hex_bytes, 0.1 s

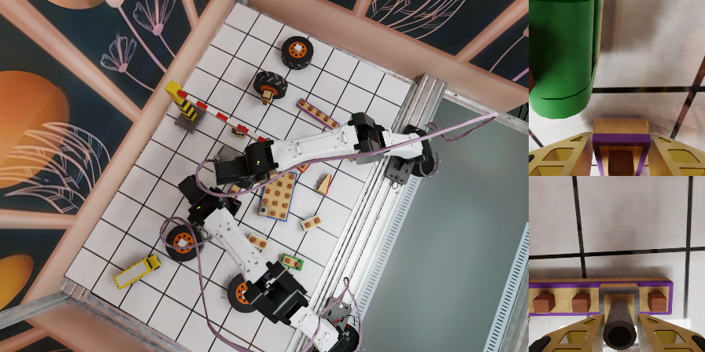R -63 865 171, -23 97 13, 50 0 87, 22. L -116 908 87, 13 97 21, -87 1 50, 31. Camera 924, 0 98 18, 100 0 0

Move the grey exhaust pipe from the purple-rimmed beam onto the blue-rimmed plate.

800800800800800800F2F800800800800800800CDE
